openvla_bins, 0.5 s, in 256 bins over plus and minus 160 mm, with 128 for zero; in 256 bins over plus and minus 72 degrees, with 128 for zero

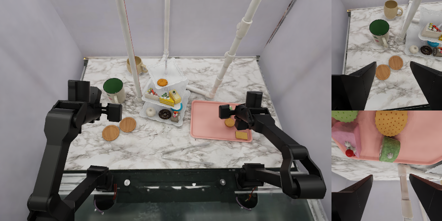R 333 -18 879, -8 -25 97, -99 9 -6, 67. L -243 -7 684, 5 -14 99, 100 9 -4, 62. Camera 850, 0 -49 -87

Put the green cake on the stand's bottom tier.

128 137 168 128 129 128 184 128 128 128 128 128 128 184
